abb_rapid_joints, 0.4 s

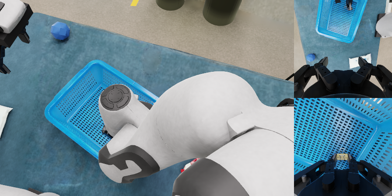R joints 23 21 24 -142 -24 160 14, 295 109 28, 0 0 -100, 15 -99 0, 30. L joints 8 -38 12 -148 8 112 60, 331 384 337, 1 2 -100, -100 2 -1, 85. Camera 80 -39 892, 40 14 -91, 32 -95 0
T_ROB_R: MoveAbsJ [22.7,21.3,23.6,-142.1,-24.4,159.9,14.4], vmax, fine, tool0;
T_ROB_R: g_MoveTo 29.6;
T_ROB_L: MoveAbsJ [8.2,-37.6,11.7,-148.2,8.4,112.0,60.3], vmax, fine, tool0;
T_ROB_L: g_MoveTo 84.9;

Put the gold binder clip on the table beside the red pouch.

T_ROB_R: MoveAbsJ [11.7,2.9,35.9,-145.3,-2.8,147.4,-3.7], vmax, fine, tool0;
T_ROB_R: g_MoveTo 0.0;
